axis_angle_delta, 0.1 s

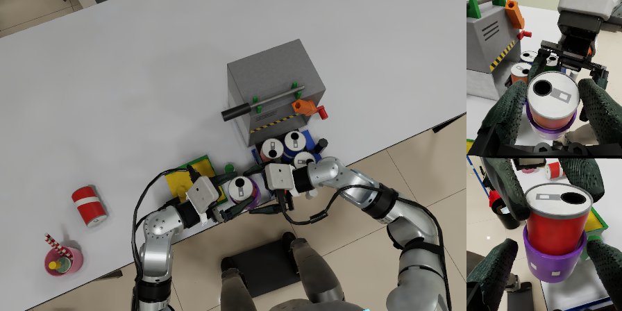R 297 -1 136, 16 88 -45, 98 -19 -3, 73. L 303 23 182, 19 -94 -26, -97 -23 10, 52. Camera 175 81 869, 28 -10 -96, -33 -94 0

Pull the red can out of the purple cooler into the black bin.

right position: 0.0 0.6 -0.8; rotation: -0.77 0.62 -0.11 0.7; gripper: 7.4
left position: 0.0 0.0 0.0; gripper: 1.1
